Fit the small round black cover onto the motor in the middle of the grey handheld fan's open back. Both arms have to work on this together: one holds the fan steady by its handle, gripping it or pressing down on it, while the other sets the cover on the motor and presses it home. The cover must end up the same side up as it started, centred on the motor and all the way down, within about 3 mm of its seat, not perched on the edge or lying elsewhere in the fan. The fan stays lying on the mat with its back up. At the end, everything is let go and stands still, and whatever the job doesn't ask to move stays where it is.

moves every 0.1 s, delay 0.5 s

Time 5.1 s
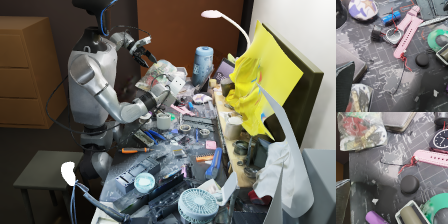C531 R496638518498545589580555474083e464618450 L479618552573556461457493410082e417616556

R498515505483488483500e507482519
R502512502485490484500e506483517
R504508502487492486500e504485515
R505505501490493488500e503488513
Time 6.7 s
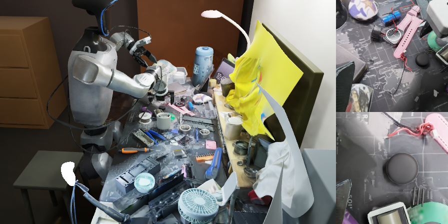C531 R490655527502588548600502492083e473603468 L479618552573556461457493410082e417616556

hold
hold
R500505502500500500492
R500511504500500500492
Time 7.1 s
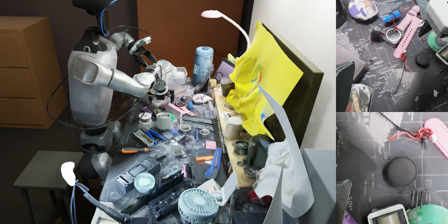C531 R490654527503588548600501493083e473602468 L479618552573556461457493410082e417616556

R500516505500500500484
R501518504499501500484
R502518501499501500484
R502518499499500500484
R502515497499500499484
R501512497499500499490
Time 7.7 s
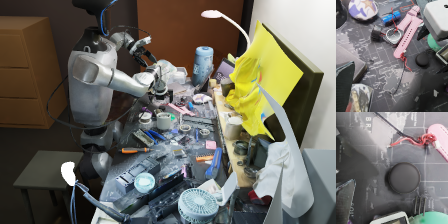C531 R490655529502587549600501494074e473603469 L479618552573556461457493410082e417616556

R500508498
R500506498
R500504498499500500492
R499504497499500500492
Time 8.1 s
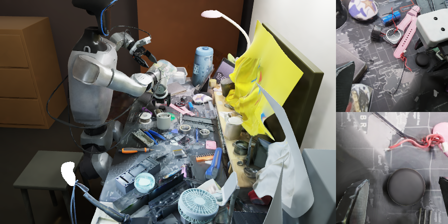C531 R490660530502587549600501493051e471604472 L479618552573556461457493410082e417616556

R499503498499500500484
R499503498499500500486
R499503498499500500491
R499503498499500501493
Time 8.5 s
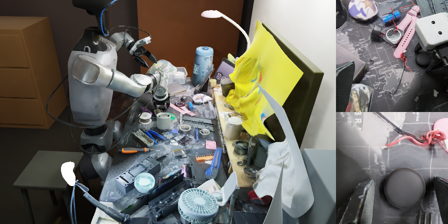C531 R491662530503587549600501493043e470605473 L479618552573556461457493410082e417616556

R499503498499500501493
R499503498499500501493
R499488497
R499473497
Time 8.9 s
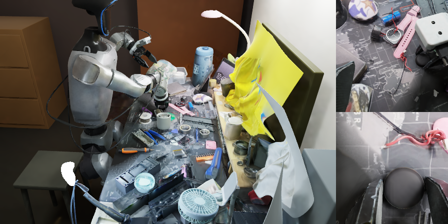C531 R491662530503587549600500493031e470605473 L479618552573556461457493410082e417616556

R498462494
R497460492
R497463488
R498463487
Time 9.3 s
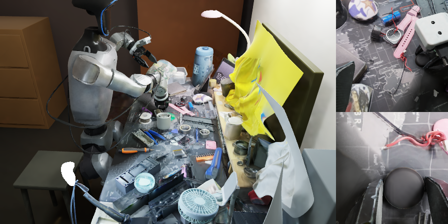C531 R491662530503587549600501493031e470604472 L479618552573556461457493410082e417616556

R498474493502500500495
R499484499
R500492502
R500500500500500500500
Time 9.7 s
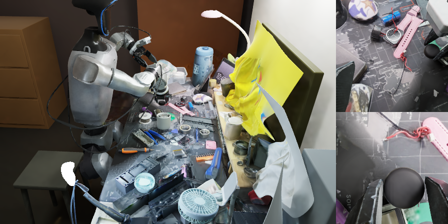C531 R491652526503588547600500493030e474602468 L479618552573556461457493410082e417616556

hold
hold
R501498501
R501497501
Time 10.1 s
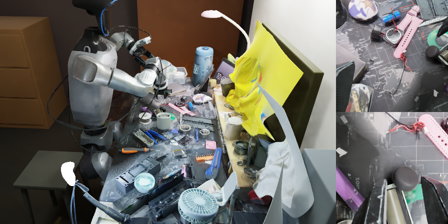C531 R490646523503588547600500494025e476600464 L479618552573556461457493410082e417616556

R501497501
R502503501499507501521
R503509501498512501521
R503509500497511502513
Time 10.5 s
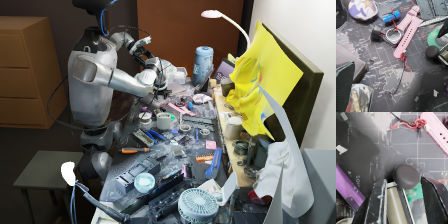C531 R490646523502589546600500494025e476600464 L479618552573556461457493410082e417616556

R503509499497511501500
R504510499497512501500
R502510499497512502500
R503509498497511501500
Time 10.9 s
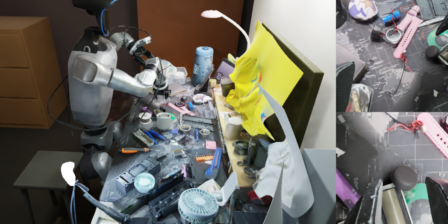C531 R490647523504589546600500490038e476600464 L479618552573556461457493410082e417616556

R503509498497511501500
R502509499497510501500
R503508499497508500500
R503507498497507500500
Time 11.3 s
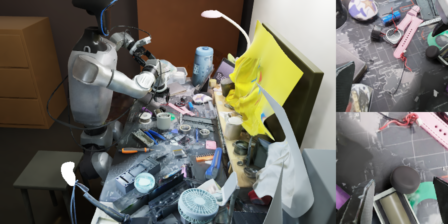C531 R491650524509590542597501476044e473603467 L479618552573556461457493410082e417616556

R502507498497507500500
R501507499498507500500
R501507499498506500500e500498503
R502506499498506500500e501497503
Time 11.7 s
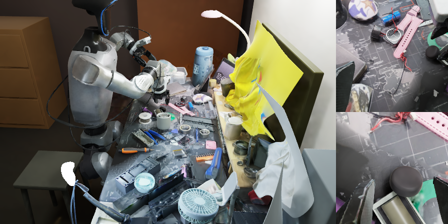C531 R491653524512591539593503464044e471605470 L479618552573556461457493410082e417616556

R499505501498504501500
R497505502
R499504501
R499504501
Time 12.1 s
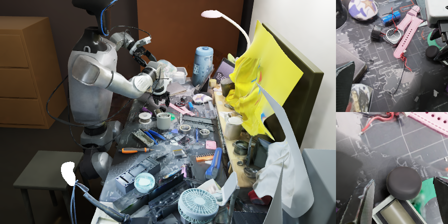C531 R492656523515592535590502456044e469606472 L479618552573556461457493410082e417616556

R499505501
R499506501
R499506501
R499506500
